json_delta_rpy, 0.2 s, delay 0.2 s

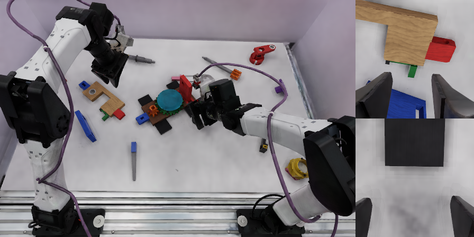R 353 -106 39, 54 40 -74, 57 -82 -2, 64. L 439 215 125, 16 -12 -98, -43 -90 4, 34. Camera -2 3 704, 46 -3 -89, 0 -100 3

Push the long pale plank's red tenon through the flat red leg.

{"right": {"position": {"x": 0.1, "y": -0.2, "z": 0.4}, "rotation": {"roll": 0.1, "pitch": -0.3, "yaw": -0.2}, "grip": 0.75}, "left": {"position": {"x": 3.1, "y": 11.8, "z": -0.4}, "rotation": {"roll": 0.5, "pitch": -0.2, "yaw": 8.2}, "grip": 0.38}}
